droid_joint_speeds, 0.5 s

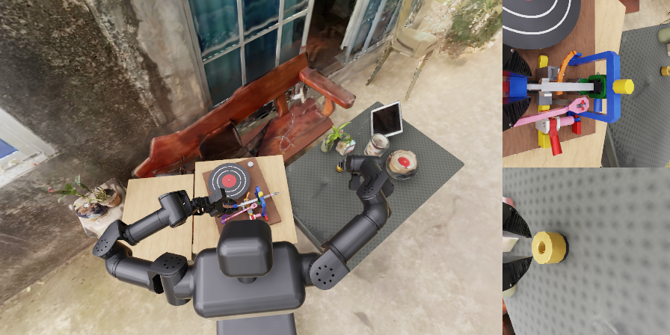R joints -115 -56 152 -61 58 -27 -4, 559 -568 69, 51 -7 -86, 12 99 0, 20. L joints -53 66 -57 -140 63 53 -14, 343 47 142, 18 -69 -70, -97 -23 -2, 22. Camera -93 -20 1300, 49 -3 -87, -9 -100 -2

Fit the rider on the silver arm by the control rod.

[0.00, 0.00, 0.00, 0.00, 0.00, 0.00, 0.00, 0.78, 0.01, 0.06, 0.00, -0.02, -0.01, -0.04, -0.03, 1.00]
